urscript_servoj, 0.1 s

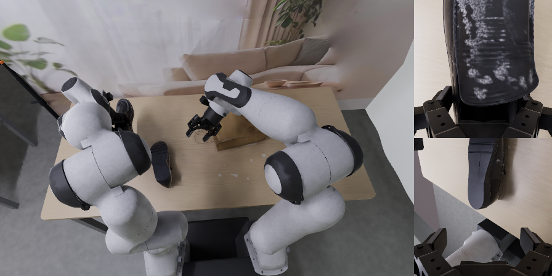R joints 33 -5 -17 -133 45 109 -64, 380 48 259, -36 61 -71, 8 -74 -67, 85. L joints 6 3 18 -127 -19 124 -20, 490 389 208, 4 -26 -96, 18 -95 26, 68. Camera -147 36 1157, 50 -3 -86, -8 -100 -1
servoj([0.5815, -0.0803, -0.2987, -2.3296, 0.7848, 1.8947, -1.1242]) # right
rq_move(0) # right
servoj([0.1039, 0.0531, 0.3187, -2.2120, -0.3290, 2.1651, -0.3471]) # left
rq_move(50) # left

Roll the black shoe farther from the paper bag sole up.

servoj([0.5245, 0.0120, -0.3694, -2.2795, 0.9848, 1.7348, -1.3112]) # right
servoj([0.0942, -0.0084, 0.2985, -2.2064, -0.4833, 2.0435, -0.3194]) # left
rq_move(171) # left
